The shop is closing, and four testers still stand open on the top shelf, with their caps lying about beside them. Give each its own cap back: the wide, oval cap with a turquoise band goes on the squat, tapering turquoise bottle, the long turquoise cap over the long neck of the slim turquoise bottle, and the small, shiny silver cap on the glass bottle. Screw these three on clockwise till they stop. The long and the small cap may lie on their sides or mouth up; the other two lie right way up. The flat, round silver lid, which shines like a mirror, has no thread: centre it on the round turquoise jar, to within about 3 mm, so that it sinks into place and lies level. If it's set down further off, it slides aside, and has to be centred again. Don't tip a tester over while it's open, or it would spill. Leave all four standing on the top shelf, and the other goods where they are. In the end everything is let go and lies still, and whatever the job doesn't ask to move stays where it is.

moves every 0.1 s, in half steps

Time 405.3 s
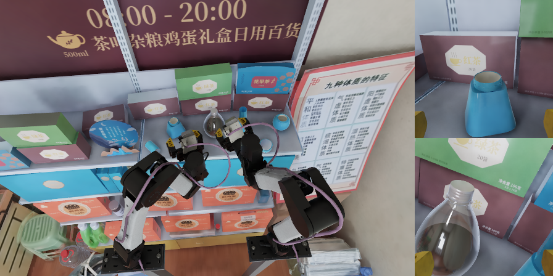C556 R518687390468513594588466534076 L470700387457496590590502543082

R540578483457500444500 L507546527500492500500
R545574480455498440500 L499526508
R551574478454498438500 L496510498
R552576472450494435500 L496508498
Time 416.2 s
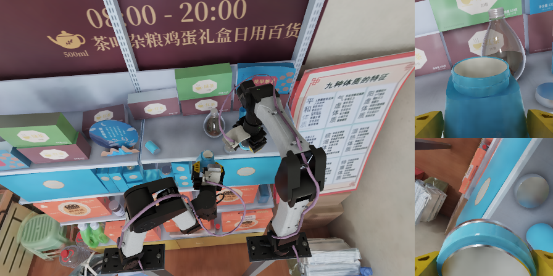C556 R531687367493600503442493581060 L497700354499498600598518501058

R440454452497474508490 L530482423502512498490
R460472463495482507490 L541480461503506494490
R479488475495490505490 L545478494503500492490
R492500487496494503490 L548476516503496492490
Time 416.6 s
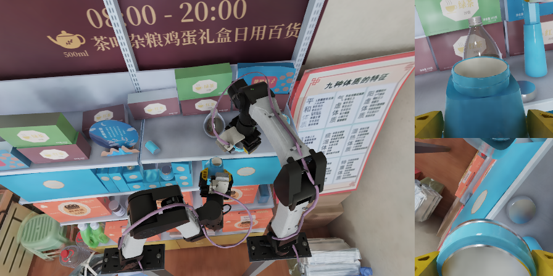C556 R525682363491600502436492577060 L505698348504496600599514496058

R493502493496496503490 L534490514
R493502495498496504490 L525498511
R493502495498496504490 L523500511499496504490
R494502497 L525496513
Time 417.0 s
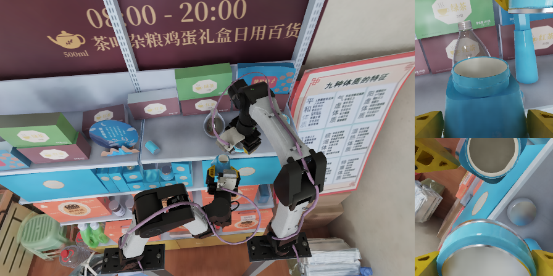C556 R525682362490599501436493576060 L511698350504496600599513497058

R494502497 L523496513
R496502498 L517496510
L515496510502498502490
L515496508
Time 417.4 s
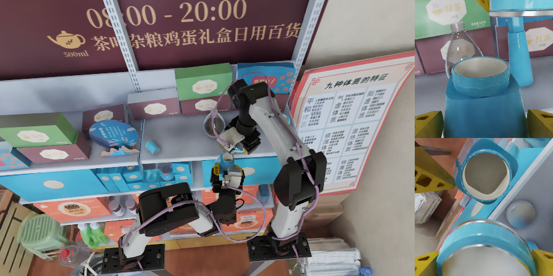C556 R525682362489599501435492576060 L514698352503496600599513497058

L513494508502498500490
L513490508
L509488505
L503490504
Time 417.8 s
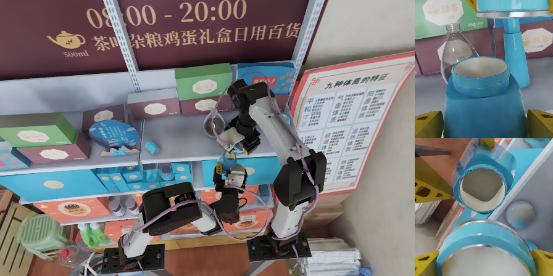C556 R524682362489599501435492576060 L516698353503495600599513498058

L500492502
L500494502
L500494502
L500494502
L500494502
L500494500
